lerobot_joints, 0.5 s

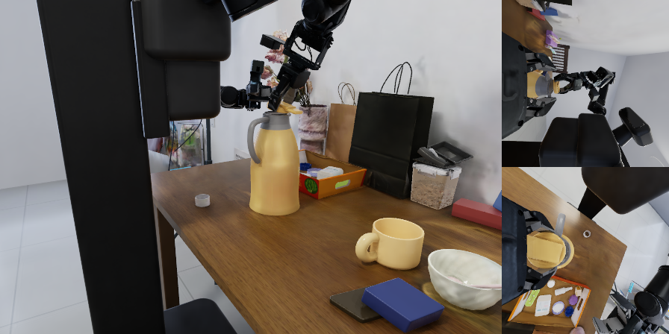R joints 59 -134 -50 -144 -60 31 26, 227 -64 306, -19 39 -90, 89 45 0, 74. L joints 1 41 -18 -104 50 2 -84, 295 108 342, -27 -94 21, -95 30 11, 58. Camera -338 -868 429, 48 82 -29, 86 -51 0
{"right_j1.pos": 59.4, "right_j2.pos": -134.5, "right_j3.pos": -49.5, "right_j4.pos": -144.1, "right_j5.pos": -60.4, "right_j6.pos": 31.4, "right_j7.pos": 25.6, "right_grip.pos": 69, "left_j1.pos": 1.4, "left_j2.pos": 41.2, "left_j3.pos": -18.0, "left_j4.pos": -104.1, "left_j5.pos": 50.1, "left_j6.pos": 2.4, "left_j7.pos": -84.2, "left_grip.pos": 54}

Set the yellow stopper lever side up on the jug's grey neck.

{"right_j1.pos": 60.4, "right_j2.pos": -142.2, "right_j3.pos": -53.4, "right_j4.pos": -144.1, "right_j5.pos": -68.0, "right_j6.pos": 37.2, "right_j7.pos": 18.9, "right_grip.pos": 31, "left_j1.pos": 1.4, "left_j2.pos": 41.2, "left_j3.pos": -18.0, "left_j4.pos": -104.1, "left_j5.pos": 50.1, "left_j6.pos": 2.4, "left_j7.pos": -84.2, "left_grip.pos": 55}
